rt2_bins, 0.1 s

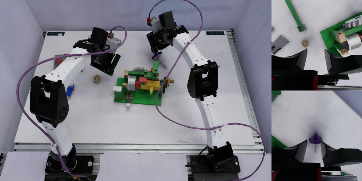R 582 -82 91, 51 38 -77, 57 -82 -2, 48. L 416 162 131, 40 -21 -89, -52 -86 -3, 61. Camera -155 3 955, 48 2 -88, 0 -100 -2

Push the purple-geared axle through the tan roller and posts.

0 128 127 128 128 128 128 108 132 134 123 129 132 136 66
